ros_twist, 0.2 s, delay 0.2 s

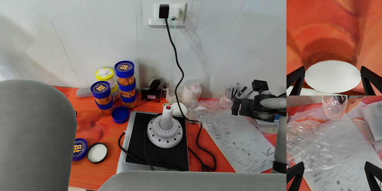R 450 -353 161, 56 -16 -81, -26 -97 1, 89. L 429 517 25, -6 15 -99, -94 -34 0, 83. Base. Camera 67 57 644, 70 3 -72, 3 -100 -2

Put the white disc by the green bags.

right_twist: {linear: {x: 0.000, y: 0.000, z: 0.000}, angular: {x: 0.00, y: 0.00, z: 0.00}}
right_gripper: {position: 0.089}
left_twist: {linear: {x: -0.001, y: -0.003, z: -0.007}, angular: {x: 0.00, y: 0.00, z: 0.00}}
left_gripper: {position: 0.078}
cmd_vel: {linear: {x: 0.000, y: 0.000}, angular: {z: 0.00}}
